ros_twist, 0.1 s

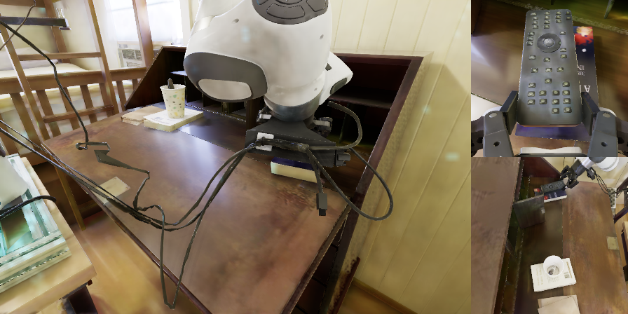R 518 -439 74, 65 27 -71, 38 -92 0, 59. Camera 72 -672 284, 65 60 -47, 68 -73 0

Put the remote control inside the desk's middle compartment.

twist: {linear: {x: -0.052, y: 0.137, z: 0.035}, angular: {x: -0.20, y: 0.45, z: 0.04}}
gripper: {position: 0.030}
